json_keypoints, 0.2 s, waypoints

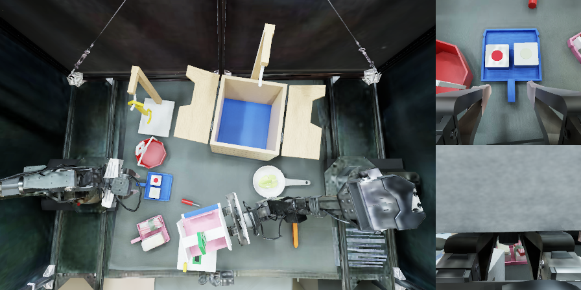R -125 44 174, -27 95 15, 96 27 0, 22. L 5 302 66, -4 -53 -85, -99 12 -3, 41. Camera -1 1 881, 17 2 -98, 0 -100 -2
{"right": {"points": [-92.6, -70.6, 156.3, -145.1, 37.9, 174.1, -105.0, 49.2, 174.2]}, "left": {"points": [9.4, 365.6, 167.6, -25.8, 305.4, 65.2, 34.9, 298.2, 66.9]}}

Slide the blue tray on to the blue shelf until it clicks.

{"right": {"points": [-90.6, -70.4, 159.8, -131.8, 40.9, 180.0, -112.6, 46.3, 179.9]}, "left": {"points": [7.8, 364.7, 147.9, -28.3, 306.8, 45.4, 26.7, 300.2, 44.7]}}
